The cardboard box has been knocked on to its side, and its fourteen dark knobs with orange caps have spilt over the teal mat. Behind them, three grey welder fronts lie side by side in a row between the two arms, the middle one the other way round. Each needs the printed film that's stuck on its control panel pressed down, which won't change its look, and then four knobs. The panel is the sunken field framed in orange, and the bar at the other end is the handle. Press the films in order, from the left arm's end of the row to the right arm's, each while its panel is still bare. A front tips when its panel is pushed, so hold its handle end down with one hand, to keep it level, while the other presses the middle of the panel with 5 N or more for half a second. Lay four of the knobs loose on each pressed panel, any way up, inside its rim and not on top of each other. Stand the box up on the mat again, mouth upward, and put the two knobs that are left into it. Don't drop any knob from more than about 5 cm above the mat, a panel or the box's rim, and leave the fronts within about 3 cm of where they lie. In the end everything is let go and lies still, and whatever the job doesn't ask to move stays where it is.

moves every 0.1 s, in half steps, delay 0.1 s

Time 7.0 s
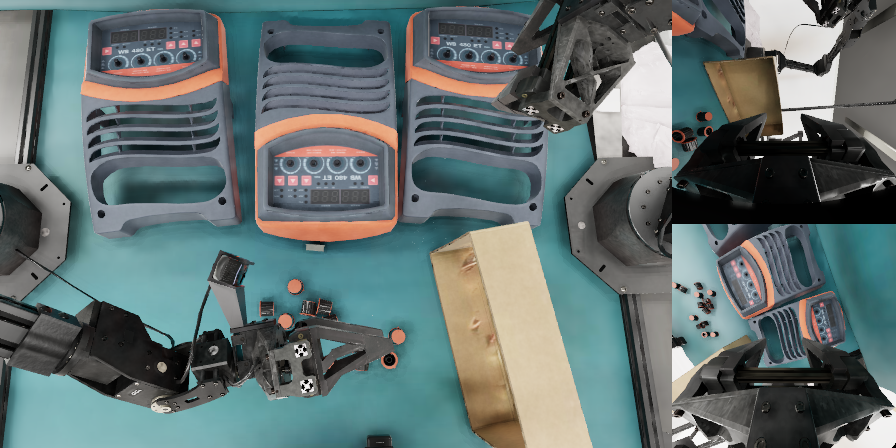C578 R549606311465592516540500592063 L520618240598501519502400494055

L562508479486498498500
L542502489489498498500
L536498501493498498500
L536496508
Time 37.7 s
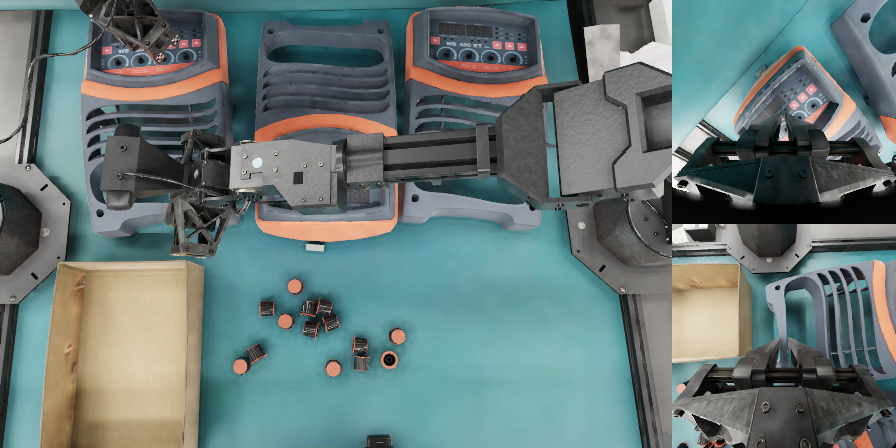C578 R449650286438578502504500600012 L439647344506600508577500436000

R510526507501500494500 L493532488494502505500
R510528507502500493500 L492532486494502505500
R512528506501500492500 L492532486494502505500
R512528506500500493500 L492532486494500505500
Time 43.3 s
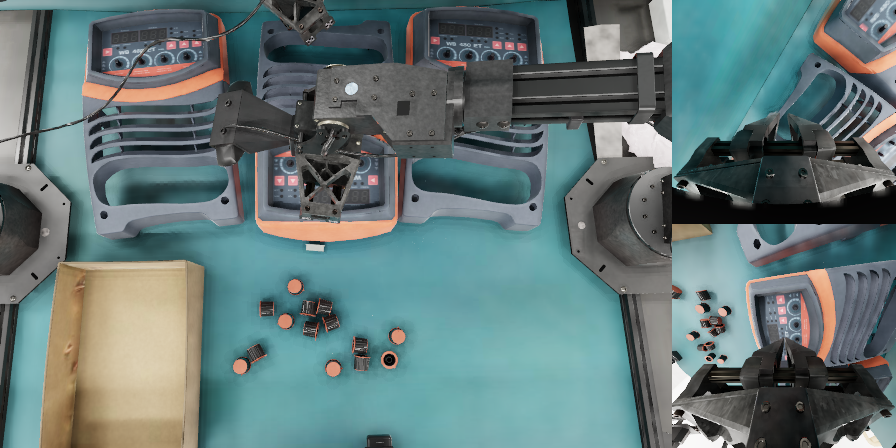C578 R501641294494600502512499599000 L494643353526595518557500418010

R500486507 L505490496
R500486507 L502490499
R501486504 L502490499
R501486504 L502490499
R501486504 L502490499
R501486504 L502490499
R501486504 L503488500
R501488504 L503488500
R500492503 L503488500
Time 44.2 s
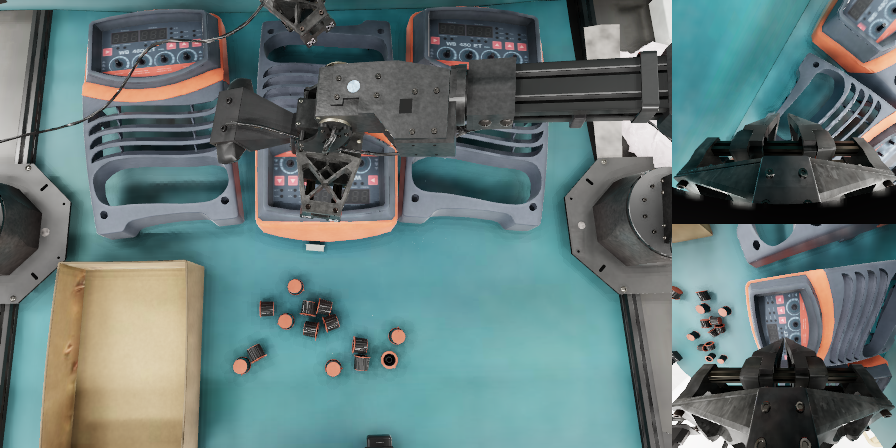C578 R501639295493600502513499599000 L494643353526595518556500417010

L503488500
L503488500
L503488498
R501506502 L503504498
R504516502 L504520499
R504520502 L504530499
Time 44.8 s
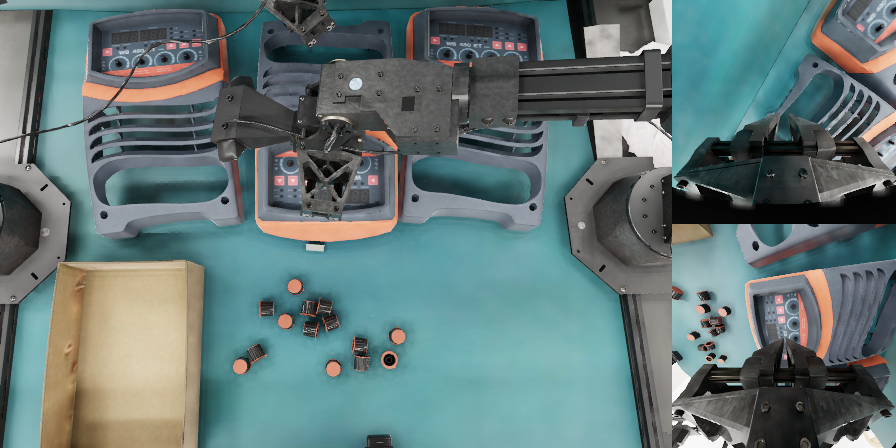C578 R502640295493600502513499599000 L495643352527594519556500417010

R504522502 L502538499
R503516500 L499536498
R502518499 L499532496
R502518499 L498532497
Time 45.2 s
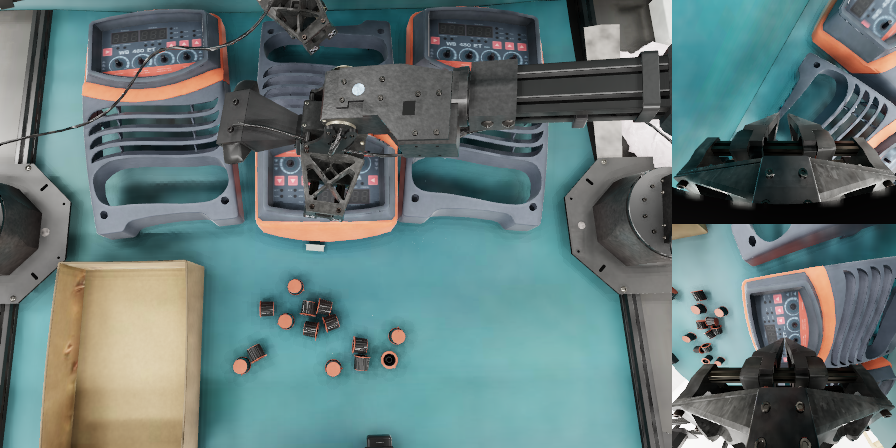C578 R502643295492600502513499599000 L495647353528594519556500417010

R502518499 L499530498
R503516500 L499524498
R502512499 L499522498
R502512499 L496526498
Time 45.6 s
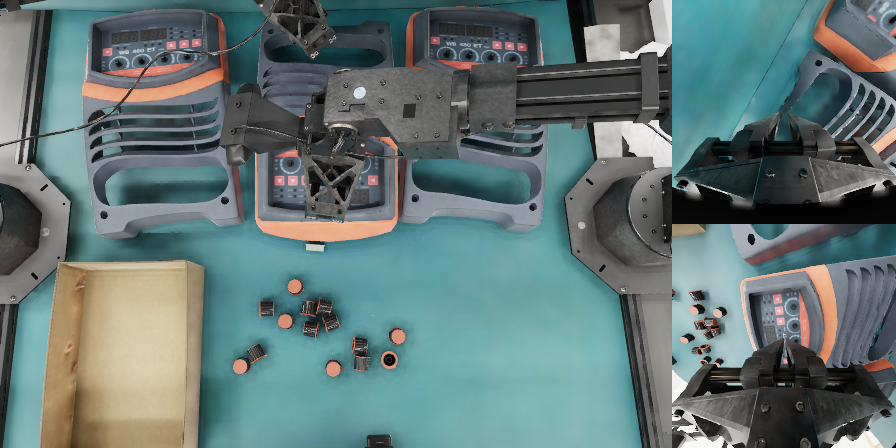C578 R502644295492600502513499599000 L495650353528594519556500417010

R502510499 L498528497
R502510499 L495526496
R502510499 L494526495
R502510499 L494526495
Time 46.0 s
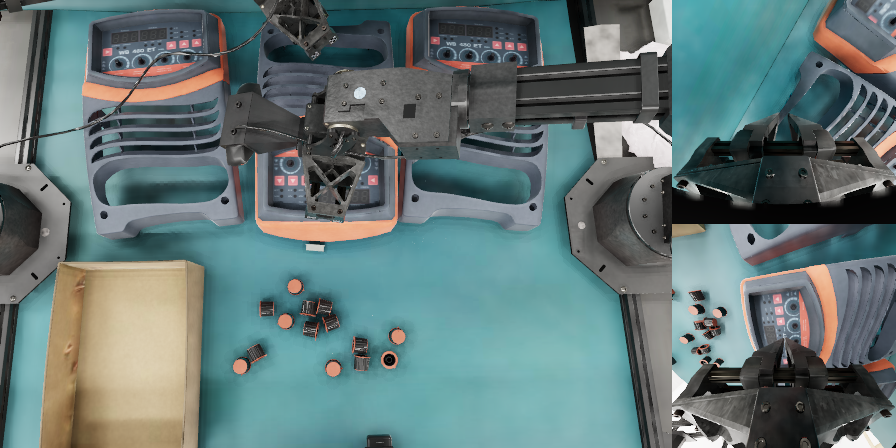C578 R502644295492600502513499599000 L496650353529594520556501417010

R502510499 L492526493
R502510499 L492526493
R500508500 L494524495
R500508500 L492524493
R500508500 L492524493
R500508500 L492524493
R500508500 L492524493
R500508500 L492524493
R500508500 L494524495
R500508500 L494524495
R500508500 L494524495
R500506500 L494524495
L494524495
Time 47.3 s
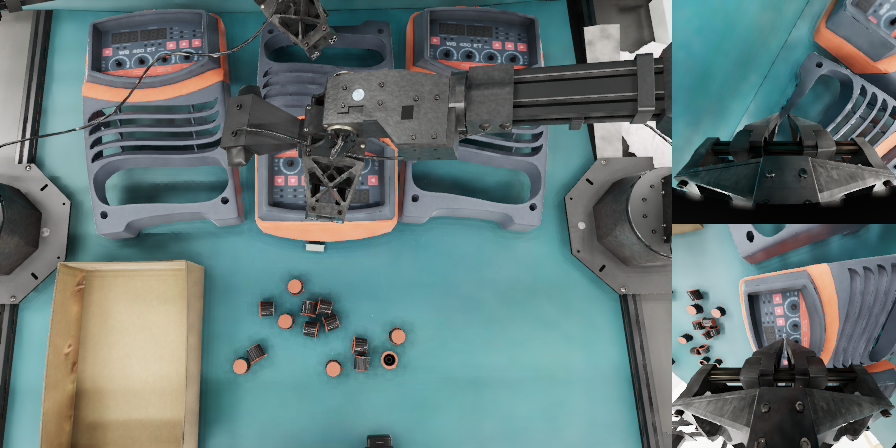C578 R502645295493600502513499599000 L496650353529594520556501417010

L494524495
L494524495
R500506500 L494524495
R500512500 L494528495
R500512500 L494528495
R502514499 L492528493
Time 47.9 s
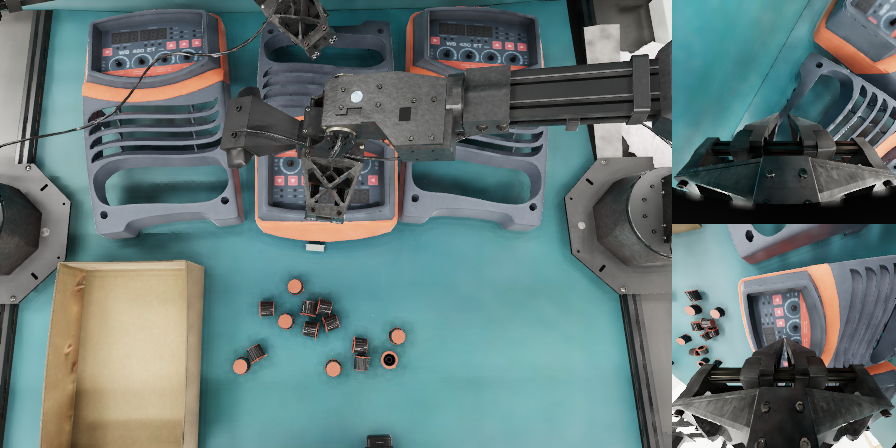C578 R502646295492600502513499599000 L496650353529593520556501417010

R502518499 L494526495
R502514499 L492526493495500504500
R502510499 L492526493495500504500
R502510499 L492526493496500505500
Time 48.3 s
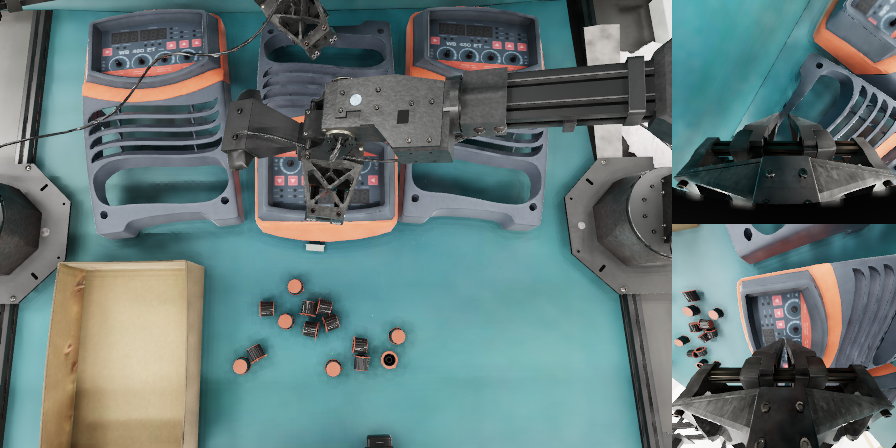C578 R502647295492600502513499599000 L496650353530593520556500417010

R502510499 L492526493496500505500
R503510498 L491526492496500505500
R504510499 L491526492496500505500
R503508498 L492526493496500505500
R503510498 L491528492495500506500
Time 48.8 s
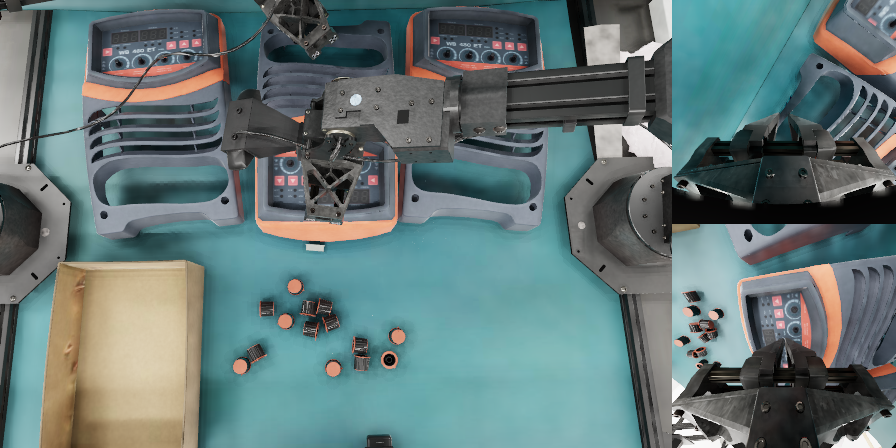C578 R502647295492600502513499599000 L496650354530593521556501417010

R503510498 L491526492495500506500
R503508498 L491526492495500506500
R504510499 L491526492495500506500
R503510498 L491526492495500506500
R503510498 L491526492495500506500
R503508498 L491526492496500505500
R503514498 L491526492495500506500
R503522498 L491528492495500506500
R504520499 L492526493496500505500
R504526499 L491526492495500506500
R506530498 L492526493495500506500
R506530498 L491526492496500505500
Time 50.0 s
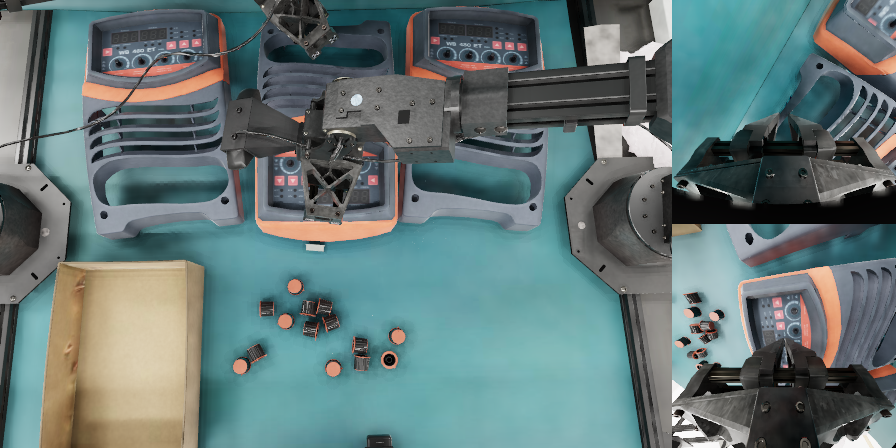C578 R501647295490599502513499599000 L496650354530593521556501417010

R509532498 L491526492496500505500
R507530500 L491528492495500506500
R509530498 L491528492495500506500
R509530498 L491526492495500506500
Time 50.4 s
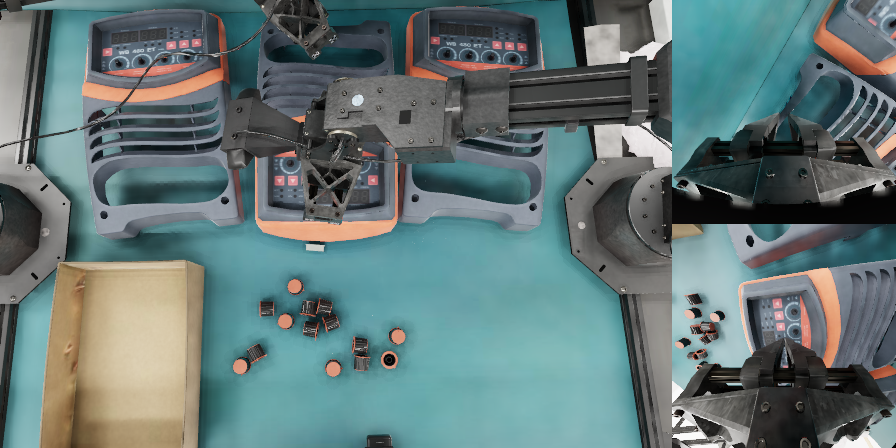C578 R501647295489599502512499599000 L496650354530593521556501417010

R509530498 L492526493495500506500
R509530498 L491526492495500506500
R509530498 L491526492496500505500
R509530498498500494500 L491526492496500505500
R509530498498500494500 L491528492495500506500
R509530498 L491528492495500506500
R509530498 L491526492495500506500
R509530498500500493500 L492526493496500505500
R509530498500500493500 L491526492495500506500
R509530498 L491528492495500506500
R509532498498500494500 L491526492495500506500
R509532498498500494500 L491526492495500506500
R509530498500500493500 L491526492495500506500
R509530498500502493500 L491526492495500506500
R509506498 L491524492495500506500
R509480498498500494500 L491522492495500506500
R514456499498500494500 L491516492495500506500
R508428501 L491510492495500506500
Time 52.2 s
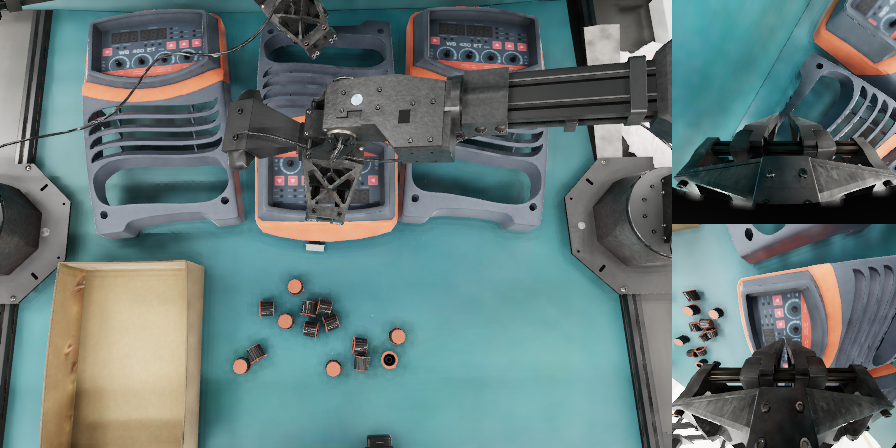C578 R503646295495600502512499599000 L496650353530593521556501417010

R504406502 L492504493496500505500
R498420501502502506500 L494504495
R525442507502506506500 L496478495
R553458511501512504500 L496456495
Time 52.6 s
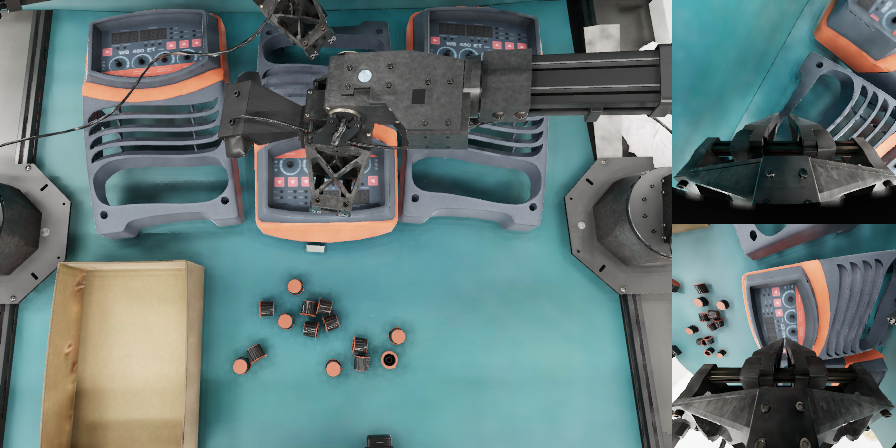C578 R505636296495600502512499599000 L495650353527594519556501417010

R575462517499516506500 L500434497
R553474515501512504500 L507436502
R555484514500514503500 L510418497502500493500
R567492513498514501500 L510406493502500493500
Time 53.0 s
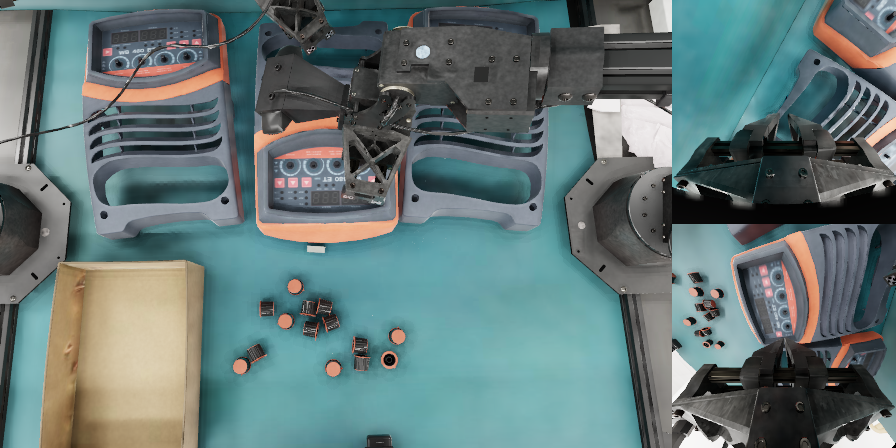C578 R516633298494600503520499598000 L494645352524596517556501417010

R579492516500516503500 L510390490502500493500
R561492512500514503500 L511410495504500492500
R561494512500514503500 L514440468506506491500
R569496514501514502500 L517462443506510488500
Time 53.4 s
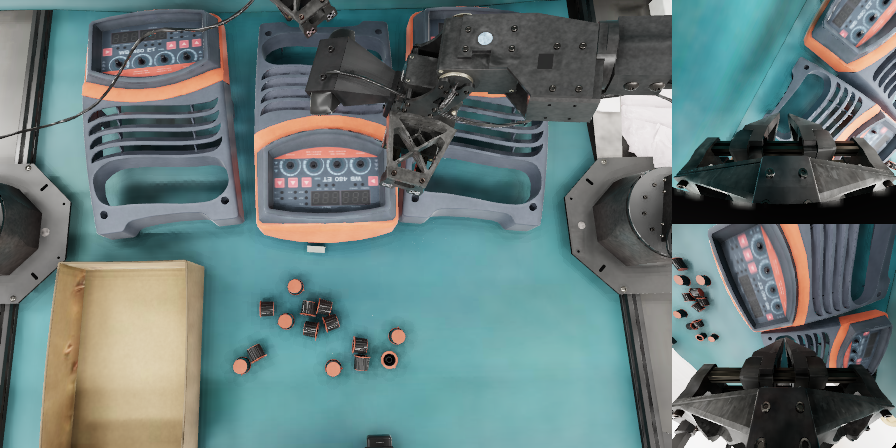C578 R529632301494600503528499596000 L495633348527595517554500416010

R580498518500516500500 L521472420505514486500
R559498513500514500500 L516478437503512490500
R559498513498514501500 L515486439503510490500
R569500514500514503500 L517492435503510490500
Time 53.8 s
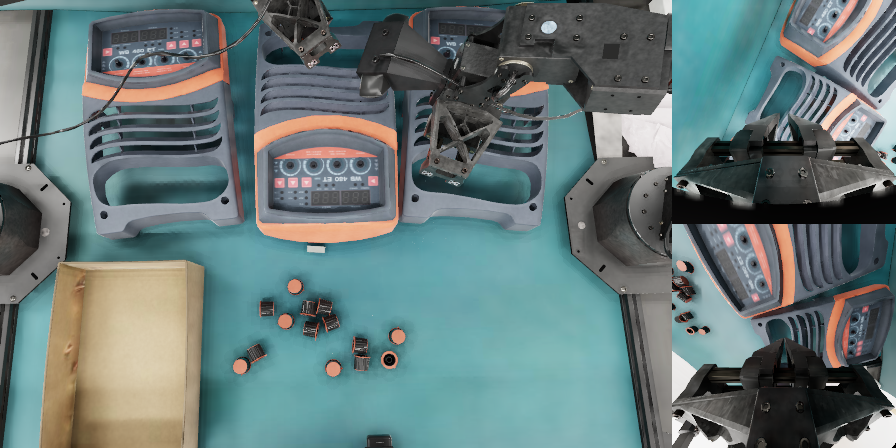C578 R539632303494600503534499594000 L498632337531594516547499412010

R580500518501516502500 L521494427503512488500
R561502512500512500500 L519490439503510490500
R561504512499512498500 L527490443503510490500
R569504514499514498500 L535492442503512490500
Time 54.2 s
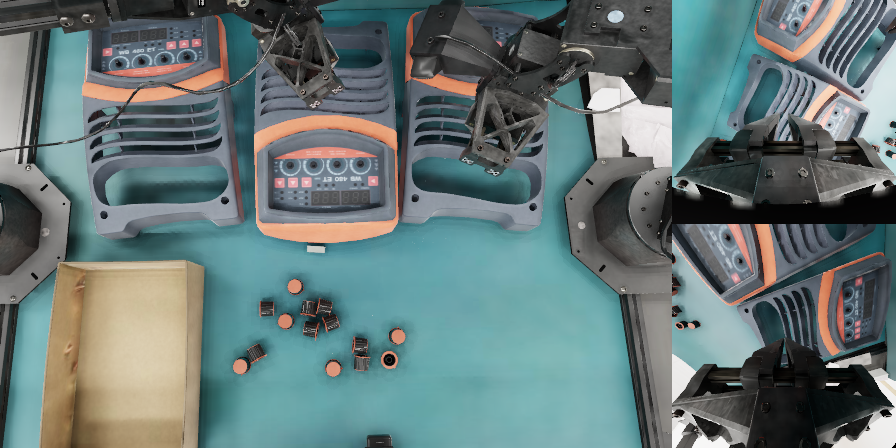C578 R551631306493600504541499591000 L501633325536592515541498409010

R582504517499516498500 L544494438503512488500
R563504511499512498500 L537492448503510490500
R555504521499514498500 L543496454504510492500
R556506533499516498500 L554500458504512492500
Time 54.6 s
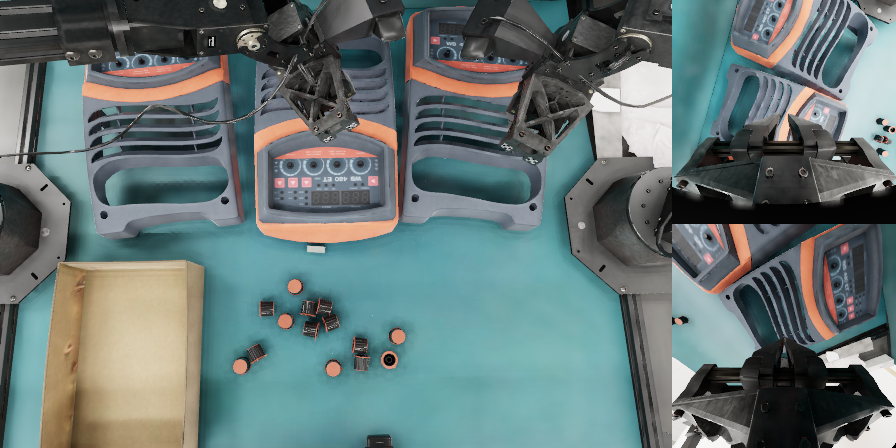C578 R563631309493600505548499588000 L508633315542590513534498406010

R563506546499522498500 L569500455503512490500
R549506533498518497500 L557498463501510492500
R522508543496516498500 L559496462501510492500
R498508558496516498500 L566494464503510490500
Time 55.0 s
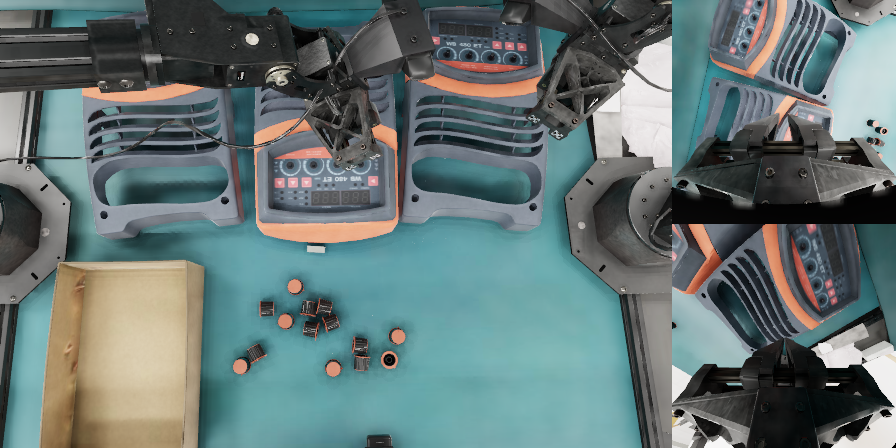C578 R571632318494600506559499581000 L518634307546588511526498403010

R486506575497520500500 L575494457505512489500
R484504559498516501500 L560494463503510490500
R473502557500514500500 L562492462503512490500
R460502564500514500500 L568492465502512489500
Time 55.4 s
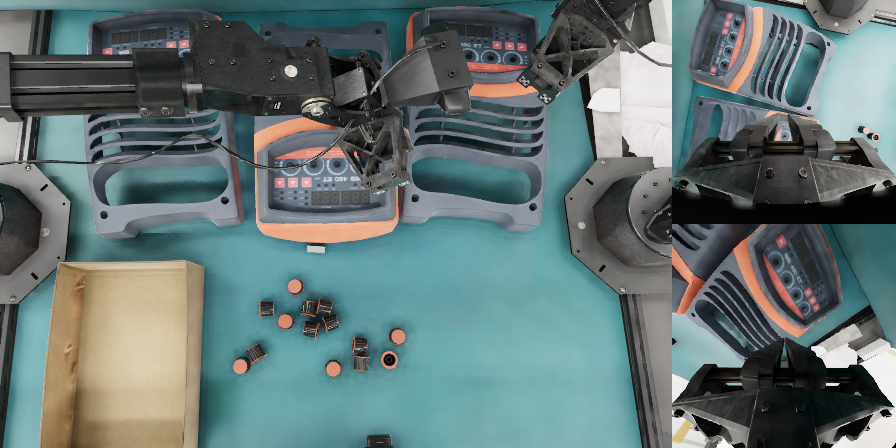C578 R570632328495600506565499576000 L527635301549586509520499402010

R453504571500514500500 L575492460502514489500
R464502556500512500500 L557490463501510492500
R466506552500512500500 L554494465501510492500
R467510549500512500500 L550498471502510493500
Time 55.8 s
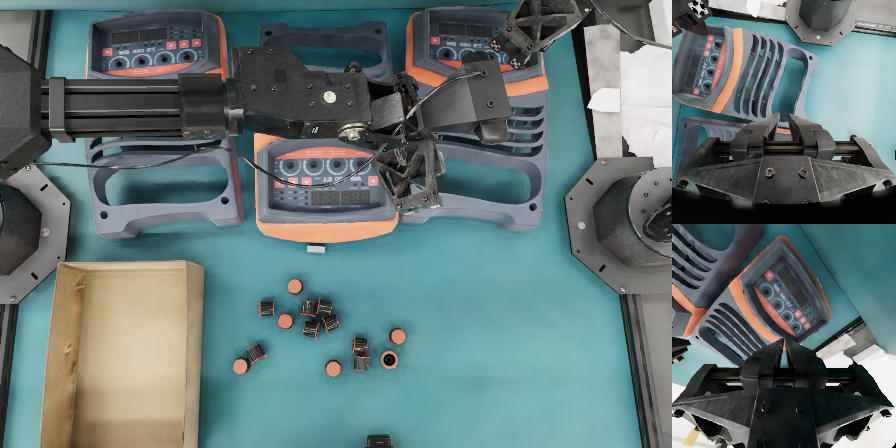C578 R563632338496600506570499571000 L537636295553584506514499401010

R470512547498512501500 L548500475504510492500
R474510539498510501500 L542496476501508492500
R478506534500510500500 L537492480501506492500
R482504523501508502500 L529488486501504492500
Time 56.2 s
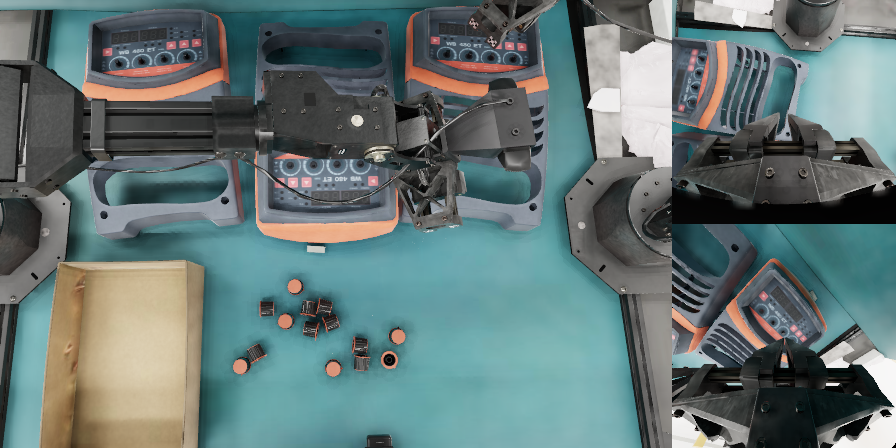C578 R559634344496600506574499567000 L543639290555583504509500400010

R487508517 L520492493501502494500
R491512512 L513498498
R492514509 L512500499
R493516508 L513500498
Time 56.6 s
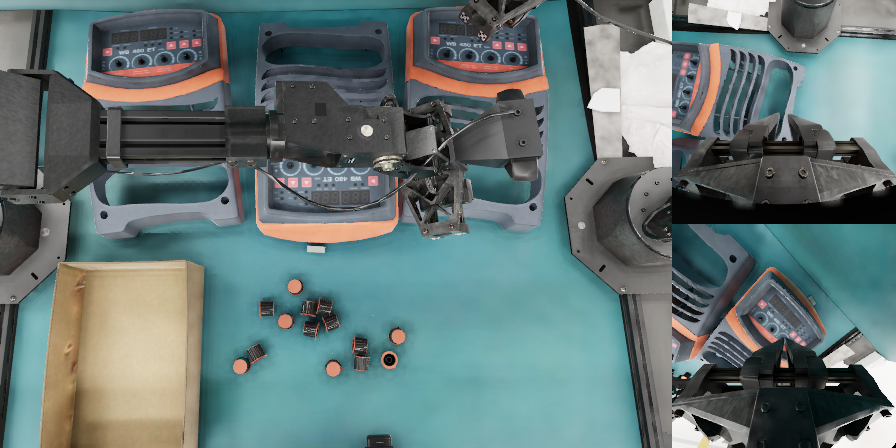C578 R558636346496600507575499567000 L545640289555583504508500400010

R495518506 L512502496
R498520504 L510500497
R500516500 L509494498
R502512499 L507490500
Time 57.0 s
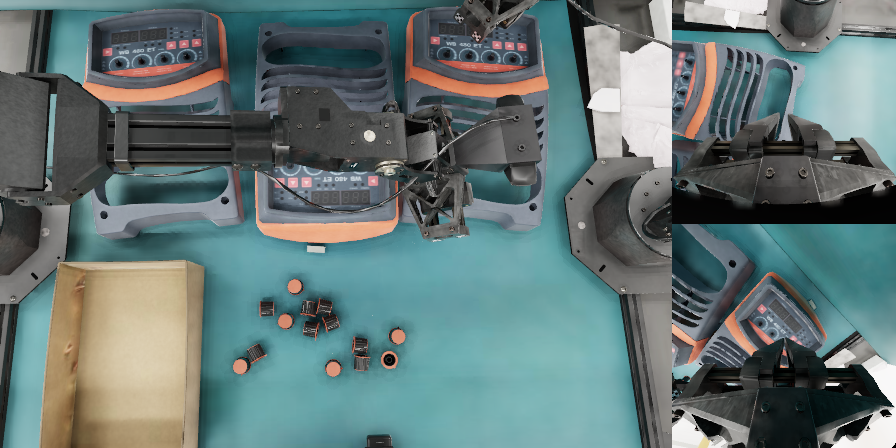C578 R557638347495600507575499567000 L546642289556583504508500400010

R502508499 L507490500
R502508499 L506490501
R500506497 L506490498
R502504499 L506488501
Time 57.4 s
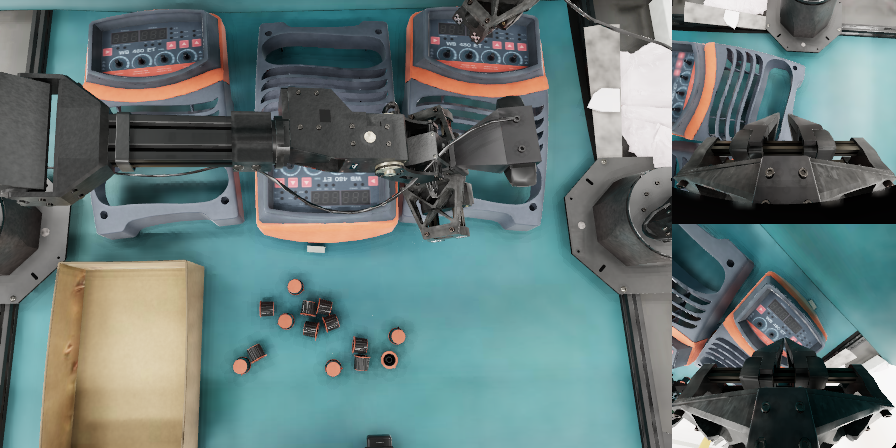C578 R557638347495600507575499566000 L546642289556583504508500400010

L506488501
L506488501
L506488501
L506488501
L506488501
L506488501
L506488501
L506488501
R500508497 L506504501
R502518496 L506518501
R502524496 L500534500
R502522496 L500536500
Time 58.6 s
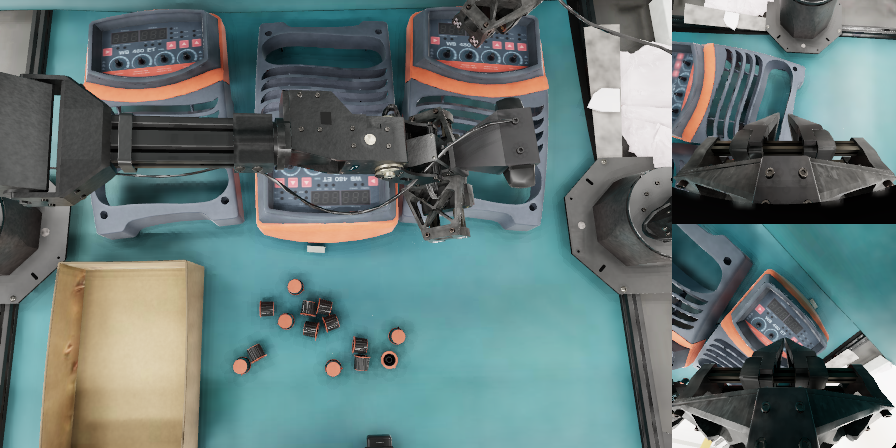C578 R558641347495600506575499566000 L546645289557582504508500400010

R502516499 L500526500
R502514499 L500520500
R502514499 L500518500
R500514497 L500518500
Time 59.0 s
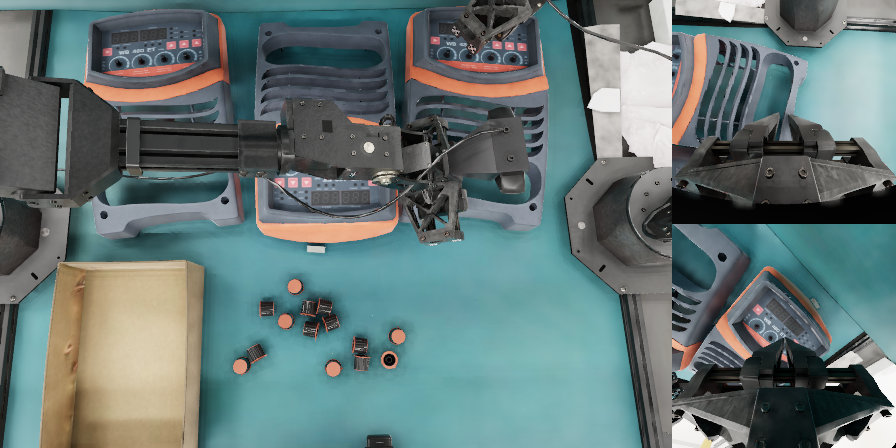C578 R558644346495600506576499566000 L546649289557582504508500400010

R500508500 L500512500
L499514498
L497520500
L496524501
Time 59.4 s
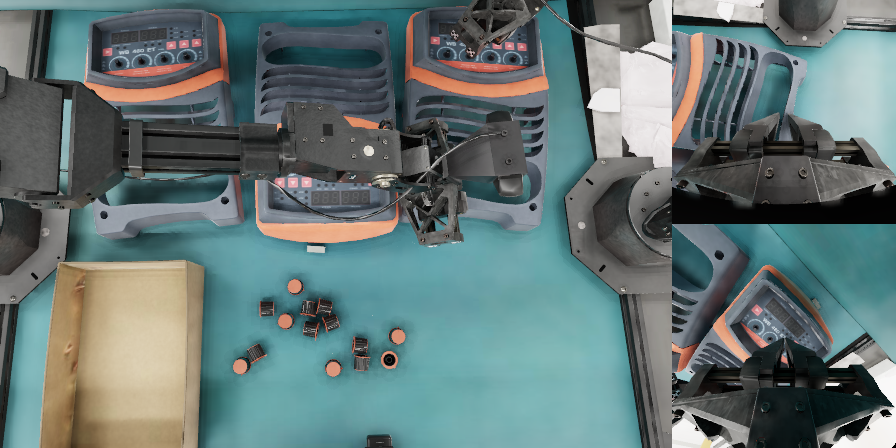C578 R558645346495600506575499566000 L547650289558581504507500400010

L495522504
L494522505
L494522505
L492522506
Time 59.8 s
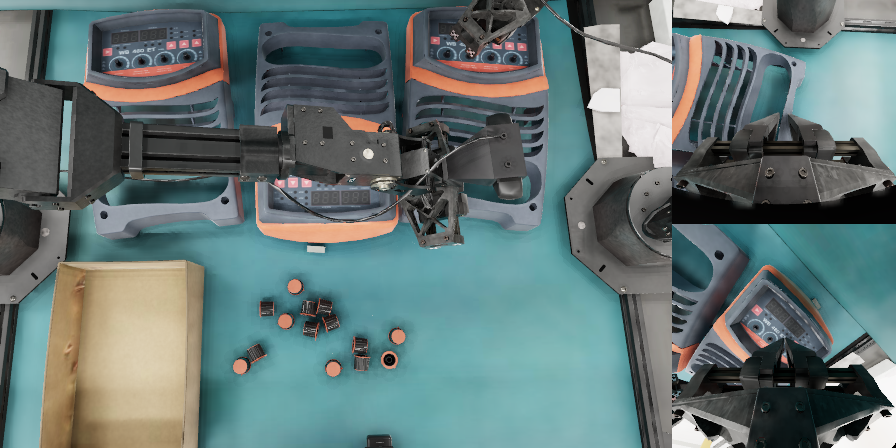C578 R558645346495600506575499566000 L547650288559581504507500400010

L492522503
L492522503
L494520502
L492520503
L492520503
L492520503
L492520503
L492520503
L492520503
L492520503
R500506497 L492524503
R502512499 L492528503
R500512500 L492528503
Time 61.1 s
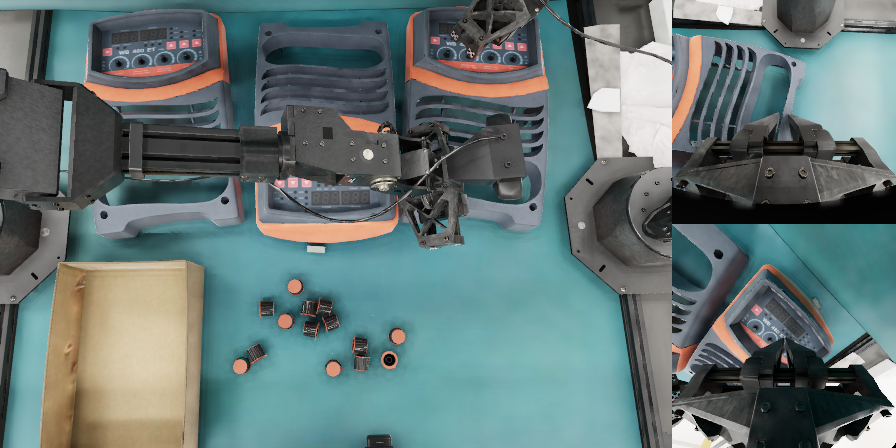C578 R558646346495600506575499566000 L548650288560580504507500400010

R500514500 L492528506
R500514500 L492528506
R500510500 L492528506
R500510500 L491528504
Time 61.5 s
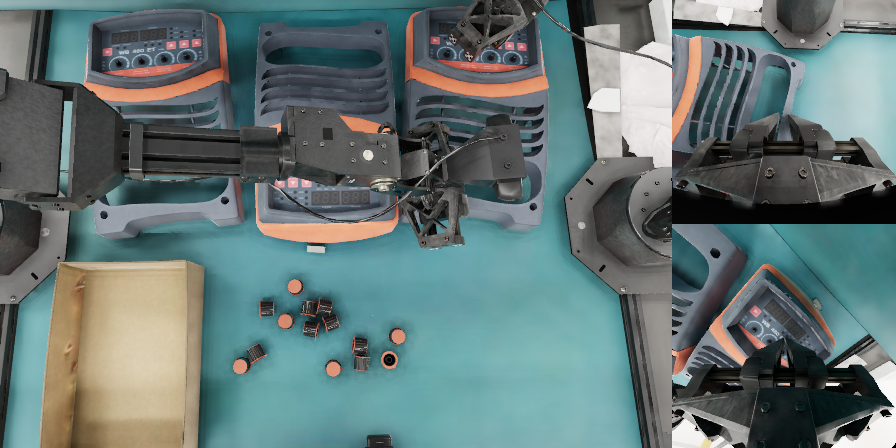C578 R558647347495600507575499566000 L548650288560580504507500400010

R502510499 L492526506
R502510496 L492526506
R502510496 L491528504
R502508499 L491528504
R502508499 L492526506
R502510496 L492526506
R502510496 L491528504
R502510496 L491528504
R502510496 L492526506
R502510496 L492526506
R502508499 L491528504
R502510496 L491528504
R502510496 L492526506
R502516496 L492526506
R502520499 L491528504
R502518499 L491528504
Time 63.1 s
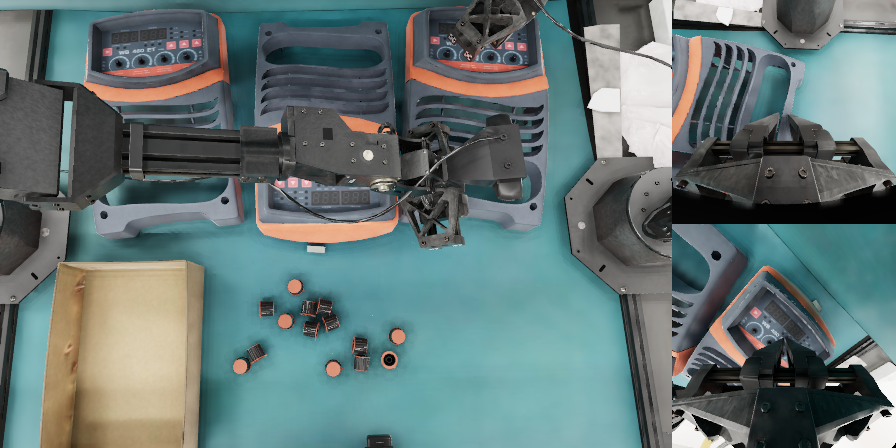C578 R557647347494600508575499566000 L548650288560580504507500400010

R504522495 L491526504
R502526493 L491526504
R502528493 L491526504
R506530491495500496500 L491526504
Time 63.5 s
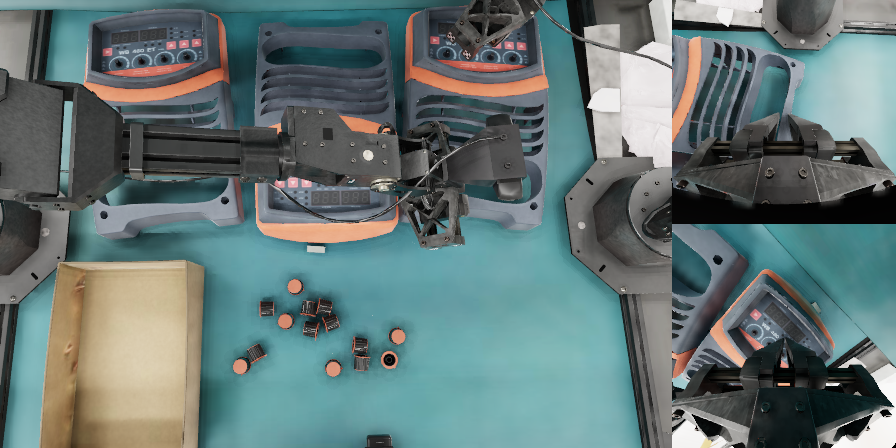C578 R557647348493599509575499566000 L548650288560580504507500400010

R506530491494500495500 L491528504499500506500
R507532490494500495500 L491528504499500506500
R507530490494500495500 L489528505500500507500
R507530490494500495500 L489528505500500507500
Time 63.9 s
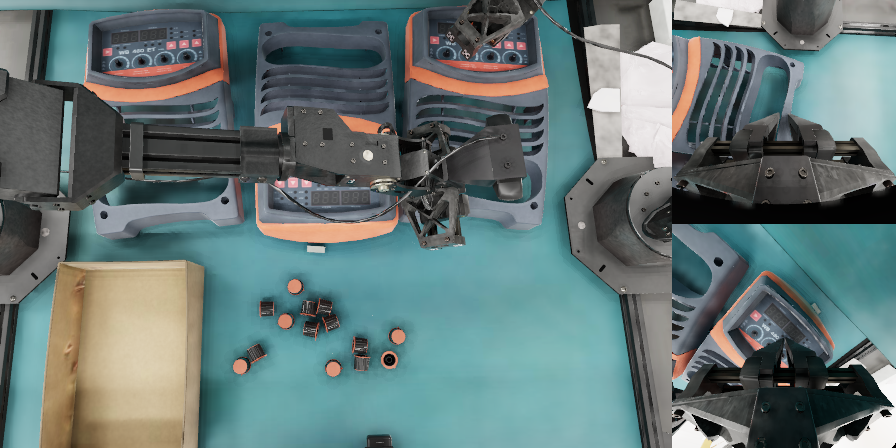C578 R557647348493599510575499566000 L548650288560580504507499400010

R507530490494500495500 L489528505500500507500
R507530490494500495500 L489528505500500507500
R507530490494500495500 L489528505500500507500
R508530487494500495500 L489528505500500507500
R508530487494500495500 L489528505500500507500
R508530487494500495500 L489528505500500507500
R508530487494500495500 L489528505500500507500
R508530487494500495500 L489528505500500507500
R508530487494500495500 L489528505500500507500
R508530487494500495500 L489528505500500507500
R508530487494500495500 L489528505500500507500
R508530487494500495500 L489528505500500507500
R508530487494500495500 L489528505500500507500
R508504487494500495500 L489524505500500507500
R508480487494500495500 L489522505500500507500
R508454487494500495500 L489518505500500507500
R502428493 L489512505500500507500
R494416502 L489508505500500507500
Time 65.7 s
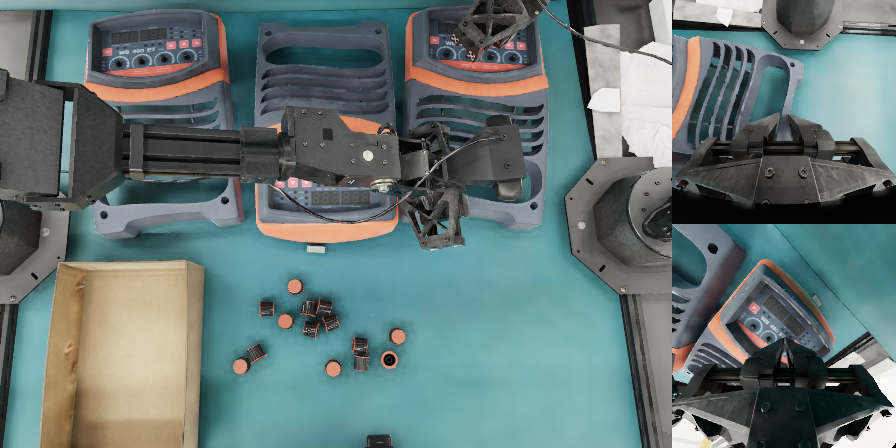C578 R559644346498600505575499566000 L548650288560580504507499400010

R492422503 L490478507
R494430505 L492450509
R494450505 L496422508
R492468506 L502394509
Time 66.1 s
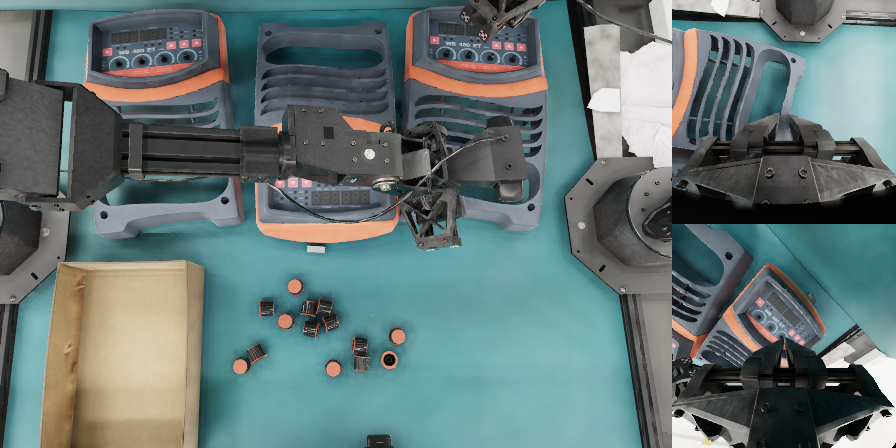C578 R559634346498600505576499565000 L545650287554584503507499400010

R494478505 L509370508501500492500
R494482505 L509390506502500489500
R492482503 L485410489502502493500
R492482503 L459426475501506502500
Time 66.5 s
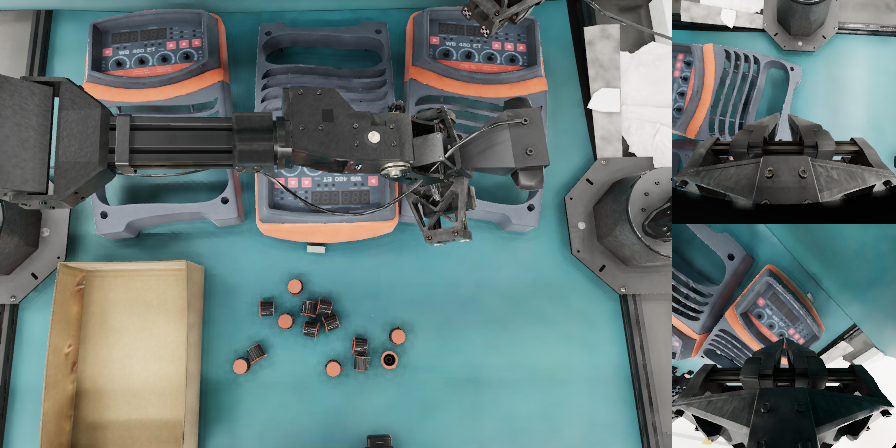C578 R559634346498600505576499565000 L545639288553585504507500400010

R494482505 L452432468502506503500
R494482505 L445454456502508506507
R492482503 L441474449500510507507
R492482503 L436484450502510509500
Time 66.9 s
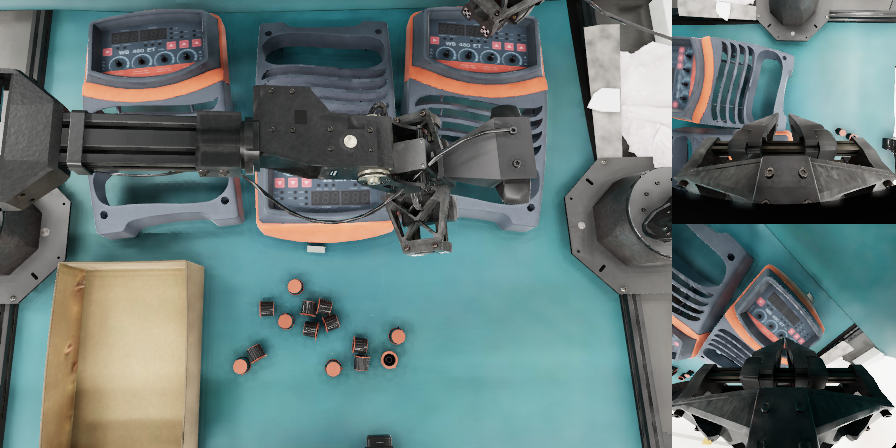C578 R559634346498600505576499565000 L535636281547588502503501400016

R494482505 L456482468501506504500
R492482503 L456484468501506504505
R492482503 L448486463500508507500
R494482505 L436490457500508510500
